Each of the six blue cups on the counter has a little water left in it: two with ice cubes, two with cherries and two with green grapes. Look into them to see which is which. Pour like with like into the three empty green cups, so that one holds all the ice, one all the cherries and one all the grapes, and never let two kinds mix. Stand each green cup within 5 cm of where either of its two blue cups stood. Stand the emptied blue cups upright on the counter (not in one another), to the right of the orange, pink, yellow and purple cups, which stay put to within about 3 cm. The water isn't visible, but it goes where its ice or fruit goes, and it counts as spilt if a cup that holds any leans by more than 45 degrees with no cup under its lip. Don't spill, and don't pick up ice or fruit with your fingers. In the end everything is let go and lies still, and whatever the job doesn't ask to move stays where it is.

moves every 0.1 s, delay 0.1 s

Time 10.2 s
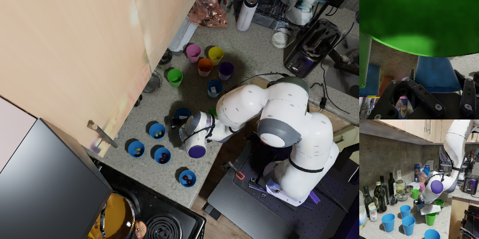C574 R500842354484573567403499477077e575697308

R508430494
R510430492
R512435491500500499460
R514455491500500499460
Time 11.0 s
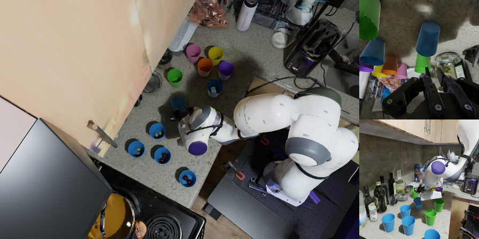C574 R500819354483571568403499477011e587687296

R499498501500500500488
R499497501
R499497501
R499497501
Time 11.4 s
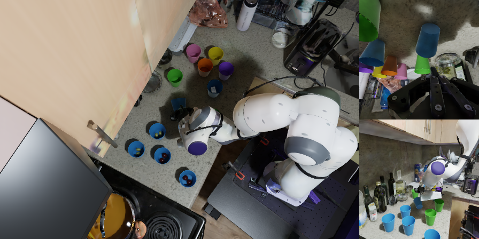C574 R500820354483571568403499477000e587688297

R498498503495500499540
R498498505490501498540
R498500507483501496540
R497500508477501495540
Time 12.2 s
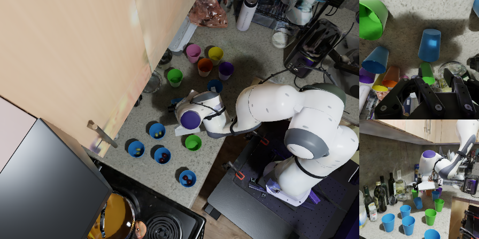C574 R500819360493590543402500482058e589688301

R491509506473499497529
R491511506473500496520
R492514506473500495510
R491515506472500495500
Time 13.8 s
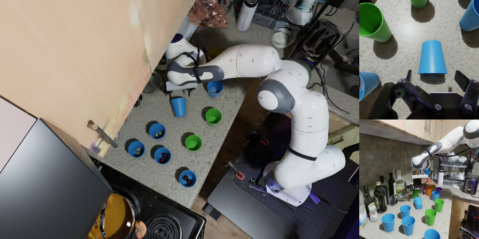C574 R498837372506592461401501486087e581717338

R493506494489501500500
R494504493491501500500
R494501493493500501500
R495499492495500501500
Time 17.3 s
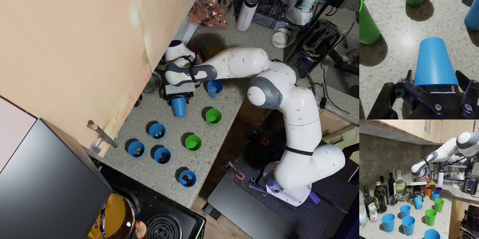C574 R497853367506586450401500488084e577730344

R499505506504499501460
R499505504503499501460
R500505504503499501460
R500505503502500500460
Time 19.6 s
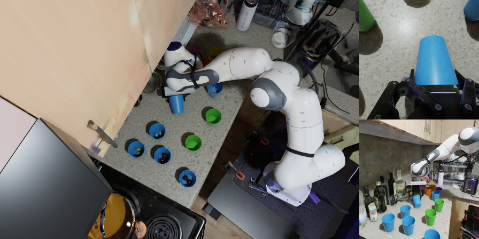C574 R493849372501595469401496485077e579721339

R516457489525502500490
R518458490526503500490
R519460492526503501490
R519460493526504501490
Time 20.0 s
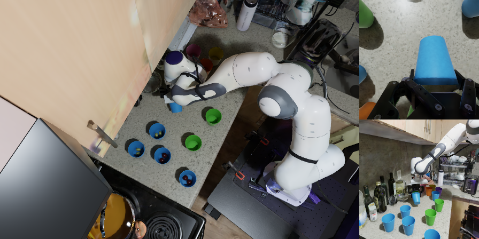C574 R492839371498600495401497483077e581708329

R518460495526504502490
R517459496526504502490
R516459496526504503490
R515460496526504503490
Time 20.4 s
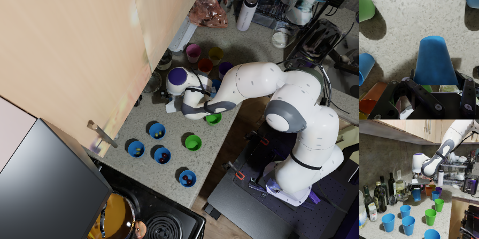C574 R493829372495597522402499482077e582698317

R514461497525504504490
R513466497524505504490
R512470499524505505490
R511477500521504504490
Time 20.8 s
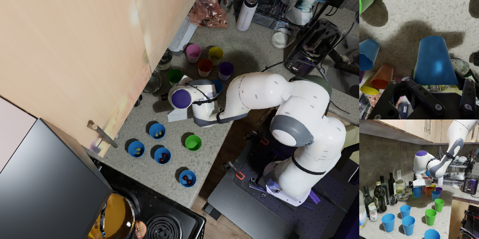C574 R493821371491588546402500482077e583693308

R511483501518504504490
R512487502512505502490
R511489504508505501490
R510489505505505500490
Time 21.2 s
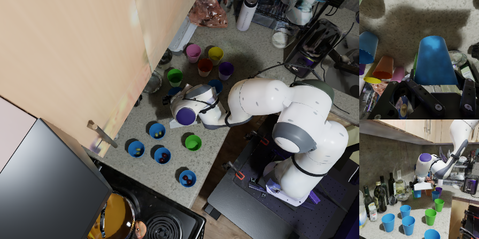C574 R494820370488582557402499481077e583691304

R510488506504505500490
R510488506504505500490
R509488505504505500490
R508490503503504500490
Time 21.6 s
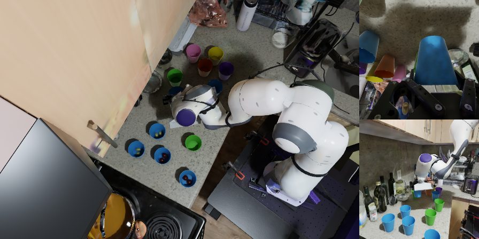C574 R495818371489580559401499484077e584691304

R506493500
R504497499
R502500499
hold
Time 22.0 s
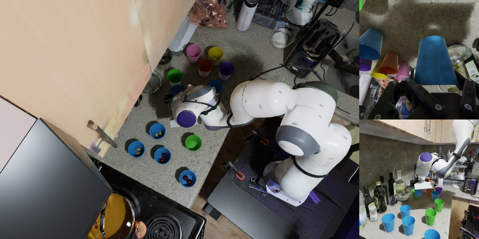C574 R496816371491579561401499486077e585690302

R499502500
R498502500
R498502501
R498502501
R498502501
R498502501
R498502501
R498502501
R498502501
R498502501
R498501501
R498501501
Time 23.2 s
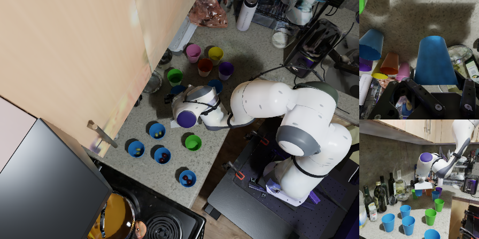C574 R497817371491579560401499486077e585690302

hold
hold
hold
hold
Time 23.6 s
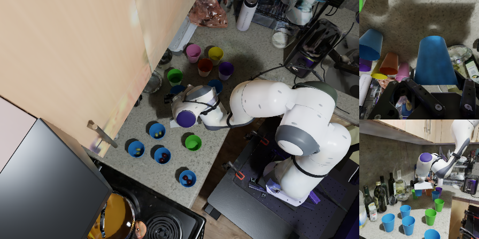C574 R496817372491579560401499486077e584691303

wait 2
R498499507500502500490
R497499515500505500490
R494500527499510500490
R491501537498513499490
R488503543493515499490
R485505545488515499490
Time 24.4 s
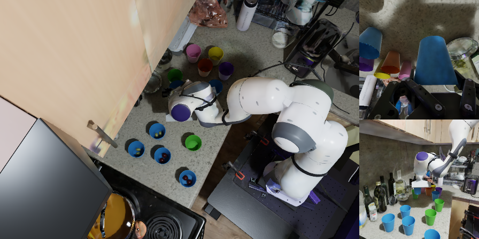C574 R495815380498580559400498499077e582693306

R485506539482514500490
R485507532479513501490
R486508520477512502490
R487509511476512502490
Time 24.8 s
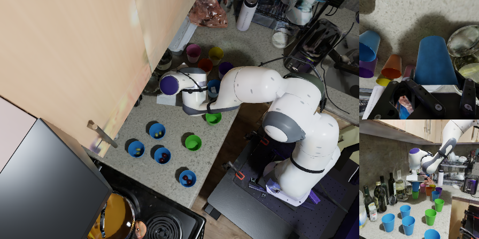C574 R492816391504590542401498516077e579698314

R488510503475511503490
R488510500475511504490
R489510500475511506490
R490510500476511507490
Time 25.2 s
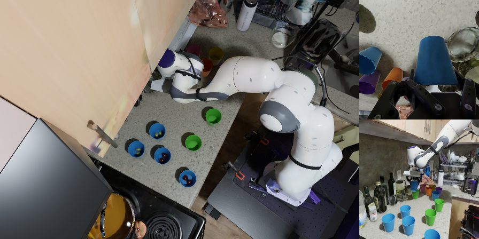C574 R490819391504598518404498529077e579703322

R491512500476512508490
R491513499476512508490
R490515498476512509490
R489516497476512510490
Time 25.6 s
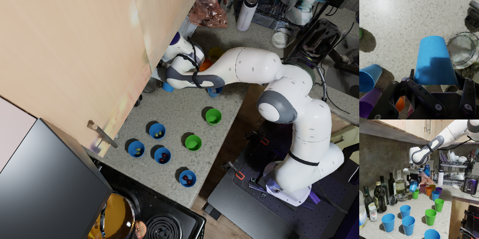C574 R488822392496600495409498542077e580709330

R489517497476512511490
R489516497476512512490
R490514498477511513490
R492511499477510514490
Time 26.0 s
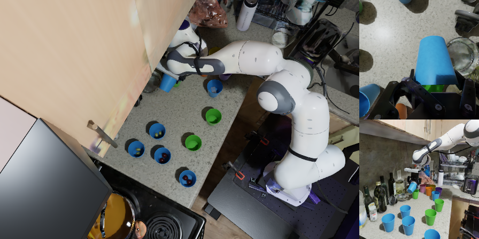C574 R486827391482595474416499555077e583716338

R494506500476508515490
R496502501476506516490
R498499502476503517490
R499497502476501517490
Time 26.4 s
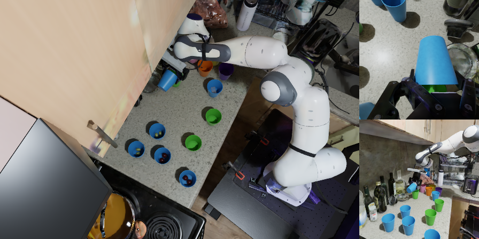C574 R486829392465583456421499561077e589725346

R499497502476500518490
R498496502475499518490
R498496502475499518490
R497496503475499518490
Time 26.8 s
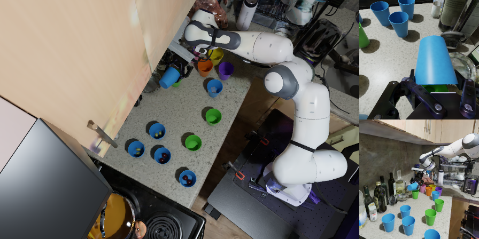C574 R487827393453563439421500561077e594736353

R497497504476500518490
R498497504477500518490
R498499503480500515490
R498500503483500512490
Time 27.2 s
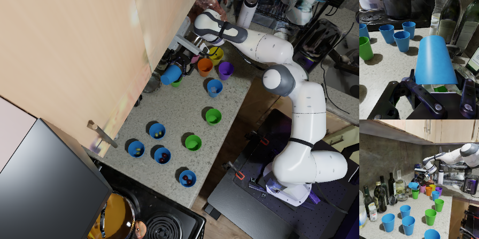C574 R488825395443540428421500561077e596751357

R497501501489500507490
R496501499493499504490
R496501496496498501490
R496500494
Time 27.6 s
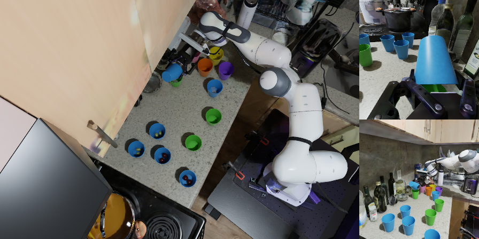C574 R488825396440529425422499562077e595760358

R496502494
R497503493
R498504494
R500505496
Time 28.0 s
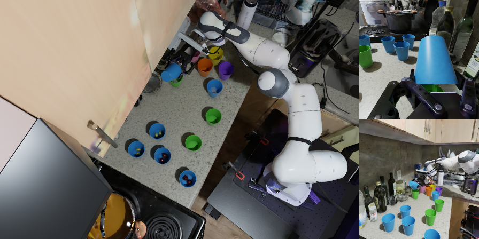C574 R486825395441528424421498561077e594762358

R502504498
R503502500
R502500501
R501498501
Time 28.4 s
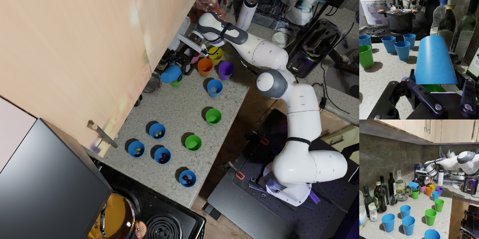C574 R487826395442528424421501561077e593763358

hold
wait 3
R499499498504500497490
R499499497508500494490
R498499495515500489490
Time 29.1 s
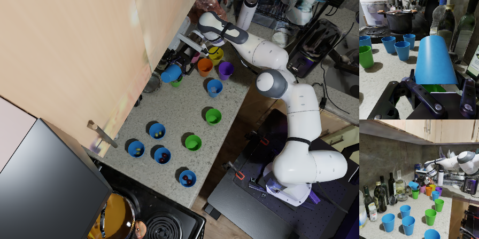C574 R486825395442529424421501561077e593760358

R498500494520500485490
R506502492524500481490
R513503492526499479490
R529503495526500479490
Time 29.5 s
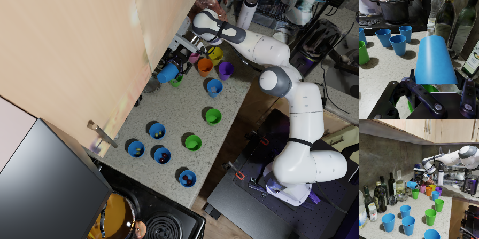C574 R483824395445548432422500563077e594748356

R541503499525501479490
R553503503524502480490
R561503505522502482490
R564504505521503483490
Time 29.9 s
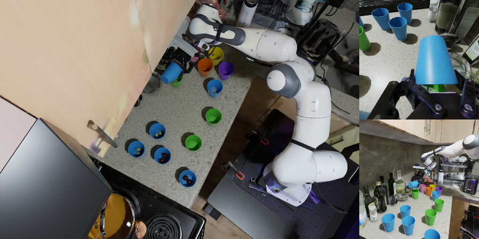C574 R492823398454570445424500564077e597731352

R564505505521503483490
R561504504520502483490
R559502504520502483490
R556499505520501483490
